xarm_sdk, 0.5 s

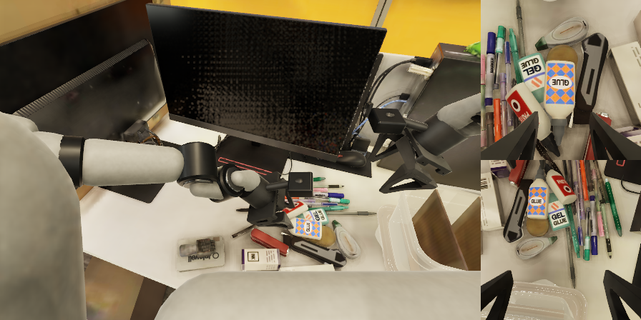R 363 -212 192, 5 43 -90, 99 -12 0, 78. L 332 -47 84, -6 -68 -73, -98 19 -10, 46. Base. Camera 61 60 538, 69 0 -72, 0 -100 0
right.set_servo_cartesian([363.0, -212.3, 191.7, 179.9, -25.5, 83.0])
right.set_gripper_position(741)
left.set_servo_cartesian([332.5, -46.9, 83.7, -172.3, -42.7, -106.2])
left.set_gripper_position(436)
base.move(0.0, 0.0, 0.0)

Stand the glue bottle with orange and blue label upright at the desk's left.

right.set_servo_cartesian([363.2, -212.2, 191.8, 179.9, -25.6, 82.9])
left.set_servo_cartesian([332.2, -58.7, 74.6, -172.4, -42.9, -106.6])
left.set_gripper_position(440)
